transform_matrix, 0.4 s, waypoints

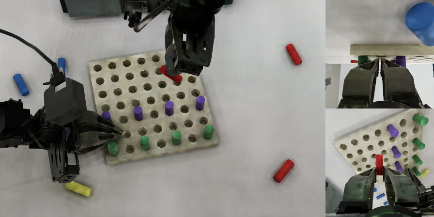R 357 -9 84, -13 30 -94, -98 9 17, 11. L 264 83 28, 16 -81 -56, 98 19 0, 2. Camera -1 5 702, 42 0 -91, 0 -100 0
right matrix: -0.138 -0.981 -0.134 0.357 -0.950 0.092 0.299 -0.009 -0.281 0.168 -0.945 0.084; gripper: 0.011
left matrix: -0.111 0.981 0.159 0.264 0.547 0.194 -0.815 0.083 -0.830 -0.004 -0.558 0.028; gripper: 0.002

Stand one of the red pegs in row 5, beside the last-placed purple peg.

right matrix: -0.019 -0.986 -0.168 0.340 -0.736 -0.100 0.670 0.065 -0.677 0.137 -0.723 0.081; gripper: 0.000
left matrix: -0.132 0.979 0.152 0.262 0.564 0.201 -0.801 0.086 -0.815 -0.020 -0.579 0.020; gripper: 0.001
